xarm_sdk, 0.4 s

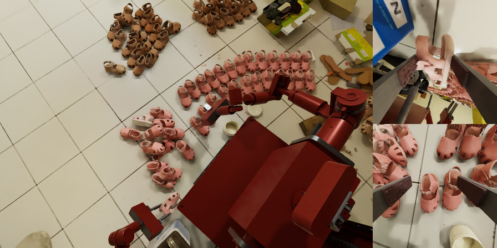R 439 -172 132, 46 12 -88, -2 -99 -14, 83. L 258 357 90, -27 -52 -81, 95 -3 -30, 57. Camera 285 150 1192, 17 -20 -97, -76 -65 0
right.set_servo_cartesian([438.9, -171.9, 131.6, -170.9, -26.9, -5.1])
right.set_gripper_position(748)
left.set_servo_cartesian([258.0, 357.1, 90.2, -159.5, 30.1, 99.0])
left.set_gripper_position(517)

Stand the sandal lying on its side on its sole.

right.set_servo_cartesian([437.0, -170.3, 129.7, -170.9, -27.2, -5.1])
right.set_gripper_position(741)
left.set_servo_cartesian([246.7, 359.2, 82.2, -135.0, 17.2, 143.2])
left.set_gripper_position(138)
